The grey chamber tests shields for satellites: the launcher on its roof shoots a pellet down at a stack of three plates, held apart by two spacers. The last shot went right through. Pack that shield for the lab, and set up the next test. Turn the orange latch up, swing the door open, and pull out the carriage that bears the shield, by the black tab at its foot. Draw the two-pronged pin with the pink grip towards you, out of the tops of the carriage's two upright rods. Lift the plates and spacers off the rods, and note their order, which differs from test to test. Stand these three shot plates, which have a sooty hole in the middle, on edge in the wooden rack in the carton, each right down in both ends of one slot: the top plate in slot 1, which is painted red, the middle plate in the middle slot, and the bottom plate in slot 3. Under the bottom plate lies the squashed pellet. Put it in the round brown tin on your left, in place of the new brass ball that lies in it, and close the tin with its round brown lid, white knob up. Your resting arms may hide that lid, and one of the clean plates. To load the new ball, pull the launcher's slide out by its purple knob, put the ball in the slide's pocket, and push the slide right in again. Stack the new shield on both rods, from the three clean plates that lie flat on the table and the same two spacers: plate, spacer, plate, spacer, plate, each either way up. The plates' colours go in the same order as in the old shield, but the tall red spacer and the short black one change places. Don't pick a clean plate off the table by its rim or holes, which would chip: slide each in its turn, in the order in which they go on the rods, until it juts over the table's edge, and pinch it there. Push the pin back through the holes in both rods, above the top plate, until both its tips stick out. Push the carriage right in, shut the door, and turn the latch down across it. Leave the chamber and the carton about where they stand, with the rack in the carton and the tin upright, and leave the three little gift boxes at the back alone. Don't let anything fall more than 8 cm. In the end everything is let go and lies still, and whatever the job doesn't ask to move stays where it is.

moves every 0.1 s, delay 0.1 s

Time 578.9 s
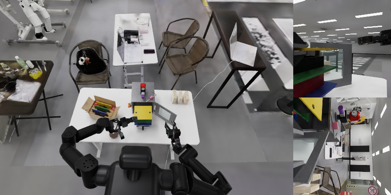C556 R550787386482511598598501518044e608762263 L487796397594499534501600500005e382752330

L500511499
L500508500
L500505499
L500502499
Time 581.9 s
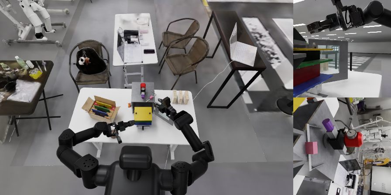C556 R525779429444534575580500560044e594766312 L482799390594500534500600501015e378752326

R494500510499498499500 L498500499
R493500508499498499500
R495501506499498499500
R495500506
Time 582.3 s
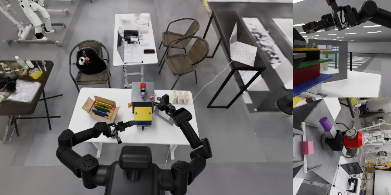C556 R523779433442537573578500562044e591765316 L481799389594500534500600501015e378752325

R495500507500498499500
R494500506499497500500
R496499504
R498499502
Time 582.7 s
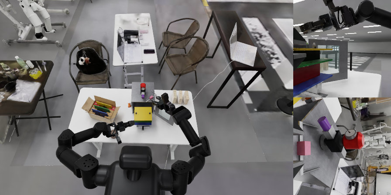C556 R522780435440538571576501565044e589764319 L481799389594500534500600501015e377752325

hold
hold
hold
hold
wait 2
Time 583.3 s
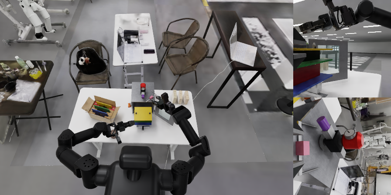C556 R521780435440537571576501565044e589763320 L481799389594500534500600501015e377752325

hold
R496503505
R493505510
R490505511
R490505511
R490505511
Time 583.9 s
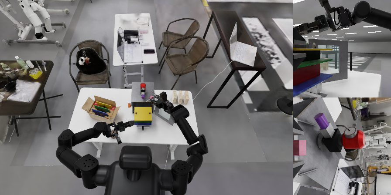C556 R518782439440538570576501565044e585764322 L481799389594500534500600501015e377752325

R491505511
R495503506501499500474
R498501502500499500474
R501500500500500500482
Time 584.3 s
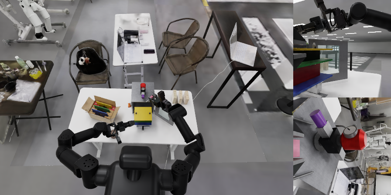C556 R515783442439537570576501565033e582764325 L481799389594500534500600501015e377752325

R500500500500500500489
R500500500500500500489
R501500500500501500489
R501495496
R500490492
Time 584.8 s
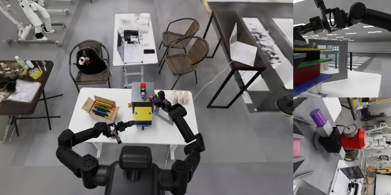C556 R515783442440538570576500565030e582764325 L481799389594500534500600501015e377752325

R502491488
R502496485
R501500486
R500500490
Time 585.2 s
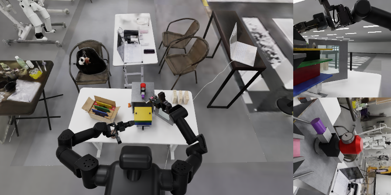C556 R515780437440537570576500565030e585764322 L481799389594500534500600501015e377752325

R501499492
R502499492
R502499493
R501499493
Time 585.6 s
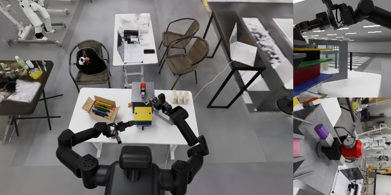C556 R515780434440537570576500565030e587765320 L481799389594500534500600501015e377752325

R501499493
R501500494
R501500497
hold
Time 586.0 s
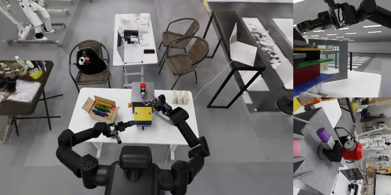C556 R515780431440537570576500565030e589765318 L481799389594500534500600501015e377752325

hold
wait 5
R498495491500503500490 L496499498497498497500
R496490482501506499490 L493498497494496494500
R492489473502508499490 L490498496492495493500
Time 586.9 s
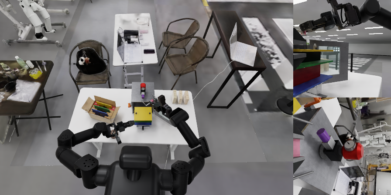C556 R515778429443538573579500562030e589766317 L480799389593498536503600498015e377752324

R490491468501511500490 L488497496491494492500
R489495472500508500490 L490497497493495493500
R487498472501508500490 L491498497492495492500
R488500469501512500490 L489496499490494491500
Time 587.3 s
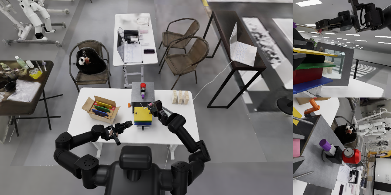C556 R512775418455537581587498549030e589771311 L476797388589493544514598487015e374752321

R486502471500509501490 L491498498492496493500
R487503474500508502490 L490496499492495492505
R489504474500510501490 L488495501489493489505
R486507472500509501490 L486496501488492488505
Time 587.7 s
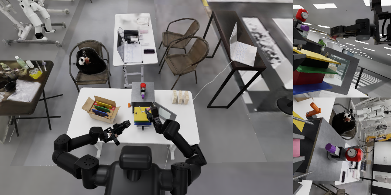C556 R509776407469536588594497534030e583779306 L471796388584489553528593475018e372752318

R486507473500509501490e475522483 L486496500488492488500
R487509476500509501490e474521483 L487496500488492488500
R487510477499508501490 L487496501488492489500
R489513481499507501490 L487495501488492489500
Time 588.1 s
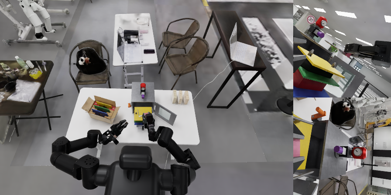C556 R505779398483536592598497519030e575787300 L465794389575486565547580464021e370752314

R489515485499507502490 L487495502489492488500
R490517488499506501490 L487495502489492488506
R491517489499505501490 L487496502488492488506
R493515492499504501490 L487495502488493488506
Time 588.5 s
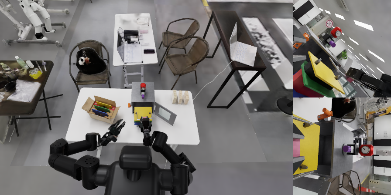C556 R501784392492536593600498509030e568791295 L459792391563487576564564458025e368751311

R494513494499504501490 L487495501488493488500
R496510497499503501490 L487495502488492488500
R496508497 L488495502489492488500
R498506499500501500490 L488494502489492488500
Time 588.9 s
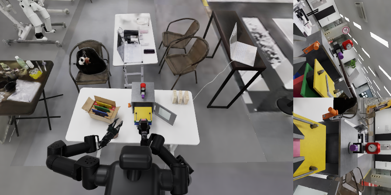C556 R500789390497537593600500504030e566793292 L453790392552492585579543456029e367749308

R498506499500502500490 L487495502488492488500
R498505499 L487494502488492488500
R497504499e503498503 L489494501490493489500
R498502500e504498504 L494495500494496493500
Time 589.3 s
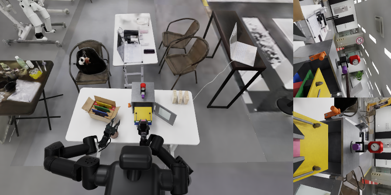C556 R499791390498537593600500502030e565793291 L448789393540500591589521460029e365747306

R499501501 L494497501495497495500
R499501500 L493497502494496494500
L494496502494496494500
R499501500500501501490 L495496502496497495500
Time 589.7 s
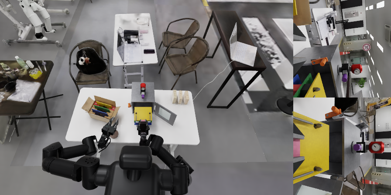C556 R499792390498537593600500502030e566793292 L445788393535506593593510464029e364745304

L494496502496497495500
Re502498503 L494496502495496494500
Re503498504 L497496501497498496500
L500497501
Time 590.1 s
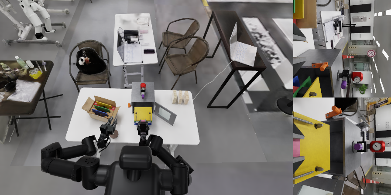C556 R499792390499537593600500501030e566793292 L442787394531511594595501469029e363744303

L500498501
L500498501
hold
hold
hold
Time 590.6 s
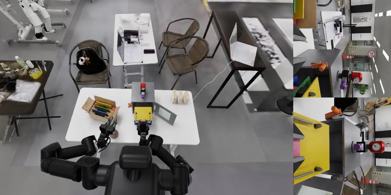C556 R499792390499537593600500501030e566793292 L442787394531511594595500469029e363743303

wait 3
R500503502
R500506504
R500506506
R500504507
R500501509
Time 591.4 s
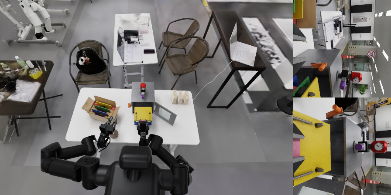C556 R499794392499537593600500501030e566792293 L442787394531511594595500469029e363743303

R499500510
R500500511
R500500511
R500500512
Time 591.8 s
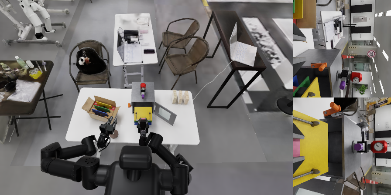C556 R499794396499537593600500501030e565792295 L442787394531511594595500469029e363743303

R499500511e500496512
R499500510e501496511
R500500506
R500500505
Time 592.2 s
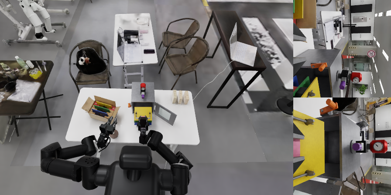C556 R499794400499537593600500501030e565791299 L442787394531511594595500469029e363743303

R499500506
R499500507
R499500507
R500500506
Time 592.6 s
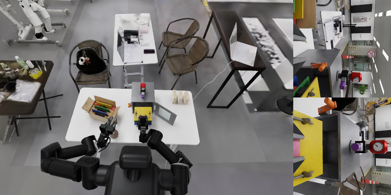C556 R499794402499537593600500501030e565790300 L442787394531511594595500469029e363743303

R500500503e503497506
Re503497504
hold
hold
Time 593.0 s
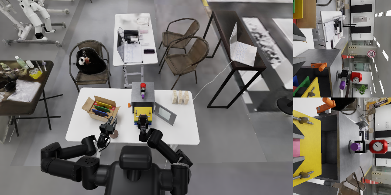C556 R499794403499537593600501501030e565790302 L442787394531511594595500469029e363743303

hold
R500500500500500500519
R500500500500500500519
R500500500500500500514
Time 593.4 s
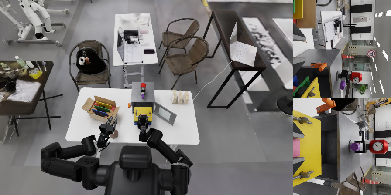C556 R499794403499537593600501501038e565790302 L442787394531511594595500469029e363743303

hold
hold
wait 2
R500496489 L509507497499500501500
R501492479 L518514495497499501500
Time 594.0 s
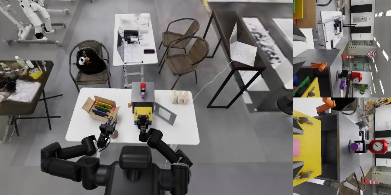C556 R499794403499537593600501501046e566790301 L443787394531511595595500469029e363744304

R503492475500499500500 L527521492495500501496
R505493477501498500500 L529523491494500501500
R505494480 L527521491495500501500
R518496486503498500495 L528522491495501501492
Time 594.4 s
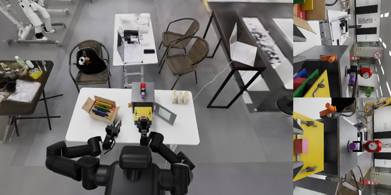C556 R500790394498536593600500502046e570790296 L452794392529517594596501471026e367750308

R529497490505497501495 L529524490494501501492
R537499493505498500500 L529523490494500501495
R536499494505497500493 L529523491494500501492
R537499496505497500493 L529524491494500501492
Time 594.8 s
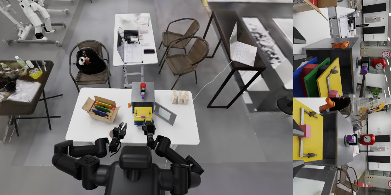C556 R511788390493529595600501507042e583786289 L463803388528525593596500471017e373757313

R536501496504498500495 L528524491495500501495e519524506
R535501497504498500493e528480475 L528524490495500501494e520524505
R535501497504498500494e526479475 L528523491494499501495
R536501497504498500500 L528522492494500501500
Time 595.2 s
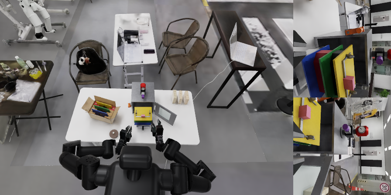C556 R525787388489522597599501511033e597777279 L474813385527532591596500471007e381766317

R534502497504498500500 L529522493495500501496
R533502498503499500500 L528524492495500502500
R531502498503499500500 L529524491494500502500
R526502499503499499500 L526522494494500501500
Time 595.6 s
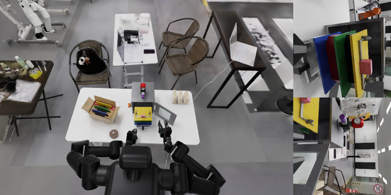C556 R538787387485515598599501515031e605767272 L485821382526540588596500472000e390773320

R520503498501499499500 L523519496496500501500
R515502499501499500500 L517516497497499501500e518514498
R512501499 L515513497497500501500e514512497
R509502499 L511510498497500501500
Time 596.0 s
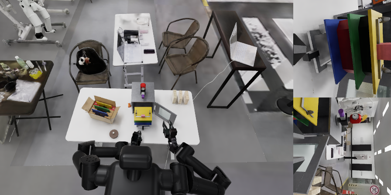C556 R545787387484513598599501516031e609761270 L493829380525545586596500472000e399779321

R508501500501499500500 L509508500
R507500500 L508507500498500500500
R507501499 L507507500
R505500499 L506506501498500500500
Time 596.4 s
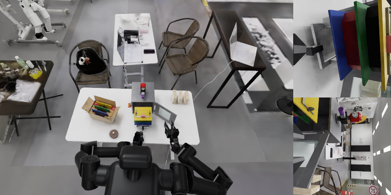C556 R548787387483512598598500517031e611759269 L496832381524548585596500472000e402781321

R505501500501500500500e500500496 L506506501
R506500500e500500496 L506505501499500501500
R505501500 L505504500
R502500500 L503502500
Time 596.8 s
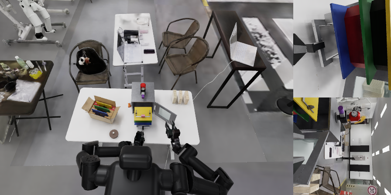C556 R550787386483511598598500518031e611758268 L498834381524549584596500472000e404781322

hold
hold
hold
hold
hold
